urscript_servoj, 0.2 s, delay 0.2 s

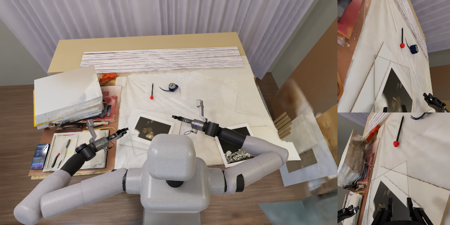R joints 63 64 -85 -122 133 4 -15, 421 -12 77, 49 76 -42, 18 -56 -81, 26. L joints -57 118 90 -127 -139 22 -18, 326 291 75, 66 -60 -45, 14 -50 86, 27. Camera -149 19 1083, 52 1 -86, 1 -100 -1
servoj([1.0954, 1.1238, -1.4752, -2.1264, 2.3221, 0.0702, -0.2553]) # right
rq_move(162) # right
servoj([-0.9866, 2.0616, 1.5763, -2.2192, -2.4188, 0.3766, -0.3180]) # left
rq_move(159) # left

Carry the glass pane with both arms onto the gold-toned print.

servoj([1.0954, 1.1246, -1.4758, -2.1264, 2.3237, 0.0698, -0.2560]) # right
rq_move(159) # right
servoj([-0.9890, 2.0643, 1.5740, -2.2150, -2.4175, 0.3735, -0.3122]) # left
